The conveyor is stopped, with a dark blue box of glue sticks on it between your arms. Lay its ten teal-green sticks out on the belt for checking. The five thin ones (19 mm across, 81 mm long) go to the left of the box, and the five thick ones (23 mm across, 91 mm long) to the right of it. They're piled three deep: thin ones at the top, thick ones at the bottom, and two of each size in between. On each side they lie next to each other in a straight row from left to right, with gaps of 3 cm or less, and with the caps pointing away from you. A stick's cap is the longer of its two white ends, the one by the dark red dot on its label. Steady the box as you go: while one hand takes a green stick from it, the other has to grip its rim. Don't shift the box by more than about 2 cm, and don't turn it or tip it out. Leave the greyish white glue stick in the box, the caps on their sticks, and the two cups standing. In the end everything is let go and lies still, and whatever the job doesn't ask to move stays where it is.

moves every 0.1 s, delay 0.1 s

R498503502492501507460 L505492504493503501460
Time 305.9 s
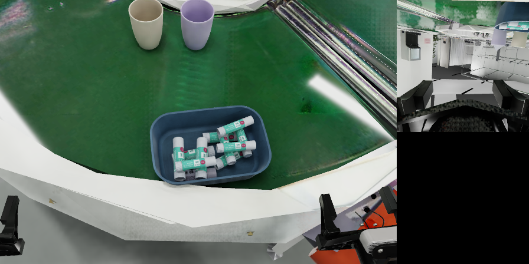C562 R566637297489513599401510488085 L419637293498510600401485500086

R496507504484501514460 L510484508487506502460
R491510506474502523460 L518471519479510503460
R488511508468505530476 L526461528474513505476
R483512509464507534489 L533464540471515506489
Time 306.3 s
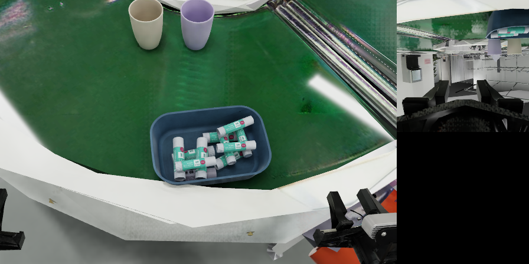C562 R563640298485535592401487489030 L424632298506533594402485511029

R480513510462509535500 L537471547470516507500
R476512511461510535500 L543484553470517508500
R472512511461510535500 L549493555470518508500
R469511513461511535500 L555506553471518508500
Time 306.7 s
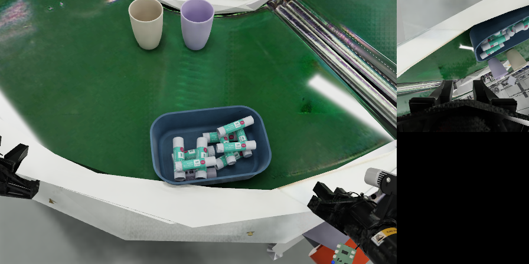C562 R557644301477562575411456510028 L433626313515562577406484532027

R466510513461511535500 L557515550472517508500
R464509515460512535500 L558526543473516508500
R461507515459512535500 L557530536475516508500
R462505514462511533500 L552531525478515507500
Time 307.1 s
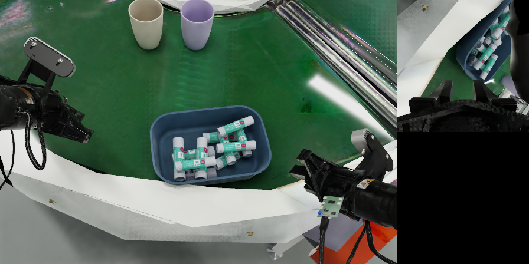C562 R546648309459579544438440550028 L452638335519588544417491554027

R464503512464510531500 L547530517480514506500
R469500508471507526500 L537521507485511504500
R473496504476504523500 L530512500488509503500
R479492495485501516500 L519496494493506500500
